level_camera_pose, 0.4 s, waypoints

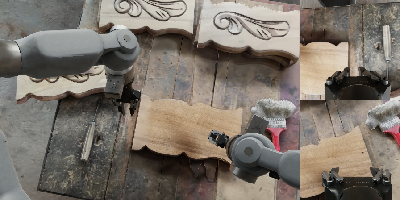R 224 1097 221, 0 96 28, 89 13 -45, 82. L -68 1099 311, 4 96 -28, -98 9 16, 24. Camera 1183, 0 95 31, 100 0 0
R556774305500596528589513455082 L483775328504596472402509516024

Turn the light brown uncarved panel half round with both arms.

R539774305498596527582517445096 L498775335509597476402512514012
